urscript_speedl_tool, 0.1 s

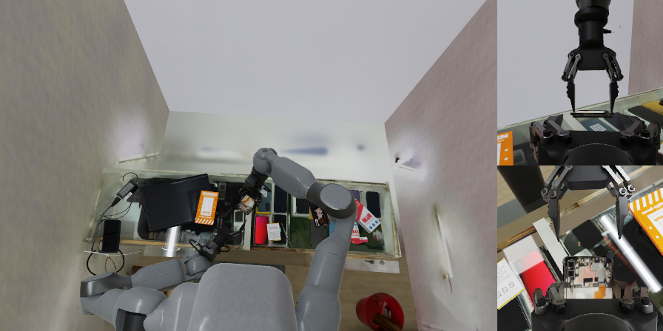R 7 1272 375, -22 91 -34, -83 1 56, 70. L -32 1253 322, 54 18 82, 83 0 -55, 88. Camera 1360, 1 91 42, 100 -1 0

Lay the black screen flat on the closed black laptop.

speedl(in_tool([0.000, 0.000, 0.000, 0.00, 0.00, 0.00]), a=5) # right
rq_move(98) # right
speedl(in_tool([0.000, 0.000, 0.000, 0.00, 0.00, 0.00]), a=5) # left
rq_move(0) # left
